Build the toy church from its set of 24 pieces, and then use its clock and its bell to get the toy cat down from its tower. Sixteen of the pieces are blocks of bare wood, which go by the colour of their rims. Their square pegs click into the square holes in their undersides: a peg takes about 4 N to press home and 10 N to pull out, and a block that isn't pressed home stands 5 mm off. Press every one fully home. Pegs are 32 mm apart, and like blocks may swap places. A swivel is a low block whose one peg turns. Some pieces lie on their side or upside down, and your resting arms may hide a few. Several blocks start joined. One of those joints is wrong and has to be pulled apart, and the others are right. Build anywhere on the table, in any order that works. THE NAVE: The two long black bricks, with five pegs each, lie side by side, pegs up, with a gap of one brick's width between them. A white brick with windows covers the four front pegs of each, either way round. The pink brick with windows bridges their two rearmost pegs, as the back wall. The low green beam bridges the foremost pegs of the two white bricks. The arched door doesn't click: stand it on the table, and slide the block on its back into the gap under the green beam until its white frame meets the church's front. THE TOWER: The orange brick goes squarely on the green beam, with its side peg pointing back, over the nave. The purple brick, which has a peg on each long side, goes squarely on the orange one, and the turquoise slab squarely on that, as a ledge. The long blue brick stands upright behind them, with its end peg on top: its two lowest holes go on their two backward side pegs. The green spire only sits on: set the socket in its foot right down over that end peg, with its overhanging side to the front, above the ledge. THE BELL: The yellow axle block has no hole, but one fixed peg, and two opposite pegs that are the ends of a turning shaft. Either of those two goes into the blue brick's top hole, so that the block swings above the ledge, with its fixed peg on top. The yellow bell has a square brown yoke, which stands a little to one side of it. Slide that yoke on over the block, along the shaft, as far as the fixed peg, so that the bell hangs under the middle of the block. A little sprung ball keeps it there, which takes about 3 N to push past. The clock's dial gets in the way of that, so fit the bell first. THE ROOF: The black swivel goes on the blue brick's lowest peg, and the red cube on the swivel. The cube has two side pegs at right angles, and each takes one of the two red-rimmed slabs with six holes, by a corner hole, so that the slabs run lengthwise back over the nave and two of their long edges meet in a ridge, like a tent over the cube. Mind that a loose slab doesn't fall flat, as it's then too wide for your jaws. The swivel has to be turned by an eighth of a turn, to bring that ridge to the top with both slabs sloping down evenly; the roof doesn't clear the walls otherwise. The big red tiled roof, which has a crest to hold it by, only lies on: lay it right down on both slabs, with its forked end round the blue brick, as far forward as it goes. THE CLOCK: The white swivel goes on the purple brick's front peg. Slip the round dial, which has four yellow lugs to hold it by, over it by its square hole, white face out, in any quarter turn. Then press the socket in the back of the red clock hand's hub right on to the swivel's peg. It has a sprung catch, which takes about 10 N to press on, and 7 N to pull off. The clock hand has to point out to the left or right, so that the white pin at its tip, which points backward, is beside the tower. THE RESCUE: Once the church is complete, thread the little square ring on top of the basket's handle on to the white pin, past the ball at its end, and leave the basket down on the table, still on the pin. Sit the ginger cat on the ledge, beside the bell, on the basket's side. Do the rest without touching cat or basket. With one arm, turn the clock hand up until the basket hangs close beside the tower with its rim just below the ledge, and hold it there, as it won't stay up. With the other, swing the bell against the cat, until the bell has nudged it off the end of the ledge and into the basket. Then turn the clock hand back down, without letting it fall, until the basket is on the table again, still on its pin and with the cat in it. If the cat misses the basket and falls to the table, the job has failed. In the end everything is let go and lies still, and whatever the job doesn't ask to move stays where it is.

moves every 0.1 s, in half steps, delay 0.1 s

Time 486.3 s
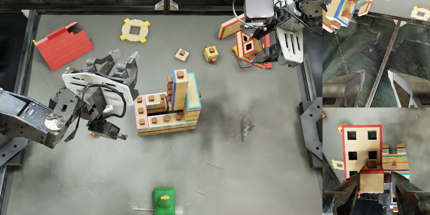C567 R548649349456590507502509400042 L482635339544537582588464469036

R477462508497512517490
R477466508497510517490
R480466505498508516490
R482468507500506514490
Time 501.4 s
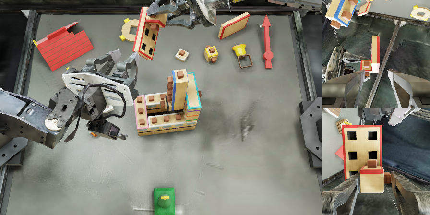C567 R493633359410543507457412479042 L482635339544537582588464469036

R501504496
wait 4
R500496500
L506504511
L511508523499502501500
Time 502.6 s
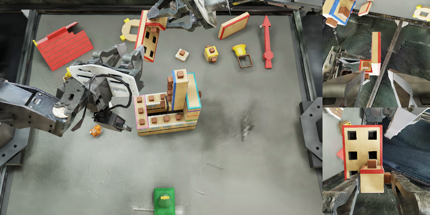C567 R493634358410543506456413478042 L485636345544538581588463469036

L510514516
L508516520
L510516521
L508514520
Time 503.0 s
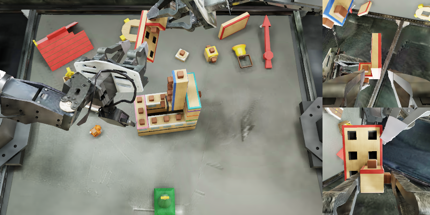C567 R493634358410543506456413478042 L487638347545538581588463469036

L508512517
L505510514
L505512514
L507512516
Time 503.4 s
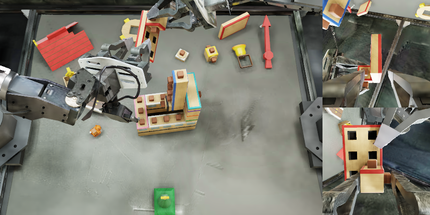C567 R493634358410543506456413478042 L488639350545538581588464469036

L507512516
L504508510
L500508506
R501496501 L500506503
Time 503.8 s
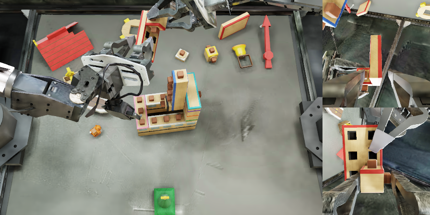C567 R493634358410543506456413478042 L489640352545538581588464469036

L499504504
L499504504
L499504504
L500504503
L499504501
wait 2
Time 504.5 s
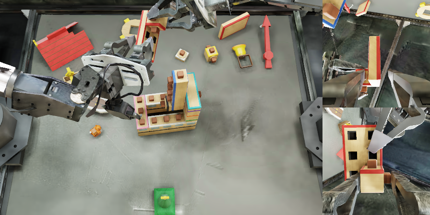C567 R493634358410543506456413477042 L489641352544538581588465469036

hold
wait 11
L501498501499500499464
L500498500499500499464
L500500500500500500479
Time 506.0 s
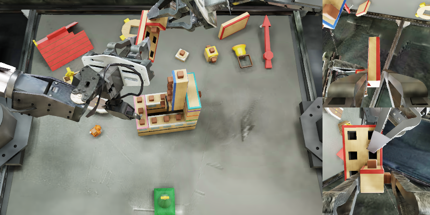C567 R493633358410543506456413478042 L489641352544538581588464468018

L499502501500498500486
L499498501500498500486
L499498501500498500486
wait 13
R500500500500500500514
R500502500501500499513
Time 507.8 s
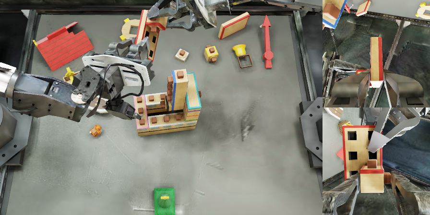C567 R493633358410543506457413478043 L489641352544538581588464469015

R500500500500500500511
L506500497
L506498497
L504498499
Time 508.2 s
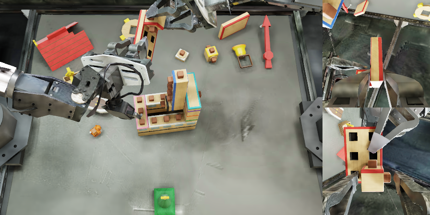C567 R493634358410544506456413478054 L488641352543539582589465470015

L504498499
R511496500
R523494500
R525496500499502499500
